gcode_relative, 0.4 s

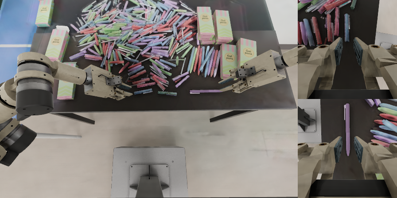R 509 -295 70, 0 37 -93, 100 0 0, 23. L 495 84 56, 10 -52 -85, -98 -19 0, 21. Base. Head 0 74. Camera 305 0 592, 28 0 -96, -1 -100 0

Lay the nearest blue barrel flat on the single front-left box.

T1 G91 G1 X0.4 Y-1.7 Z3.4 A0.0 B0.0 C0.0 S23.8
T2 G91 G1 X-0.2 Y0.3 Z0.0 A0.0 B0.0 C0.0 S20.2
